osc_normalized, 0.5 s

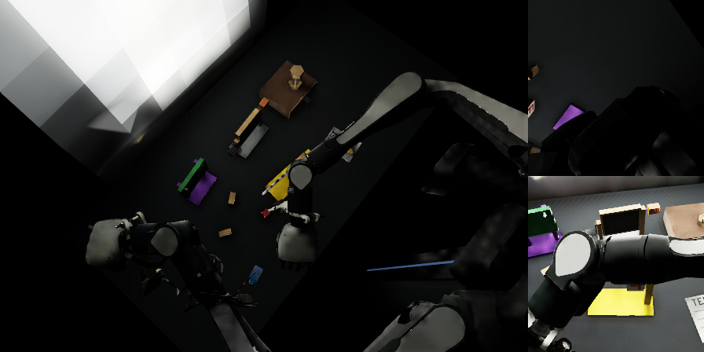R 225 184 54, -50 -27 -82, -47 88 0, 14, tips -48 -91 64, -48 -50 69, -30 -74 2, -42 -74 -12, -52 -71 -29. L 518 447 208, 14 -12 -98, 69 72 0, 29, tips 11 -97 78, 11 -42 79, 18 -73 14, 36 -72 6, 55 -70 -2. Camera 239 317 1011, 19 -21 -96, -76 -65 0

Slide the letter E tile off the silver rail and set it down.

[0.004, -0.003, -0.088, -0.003, 0.003, -0.001, 1.00, 0.000, 0.000, 0.000, 0.000, 0.000, 0.000, 0.000, 0.000, 0.000, 0.000, 0.000, 0.000, 0.000, 0.000, 0.000, 0.000, 0.000, 0.000, 0.000, 0.000, 0.000, 0.26, 0.000, 0.000, 0.000, 0.000, 0.000, 0.000, 0.000, 0.000, 0.000, 0.000, 0.000, 0.000, 0.000, 0.000, 0.000]
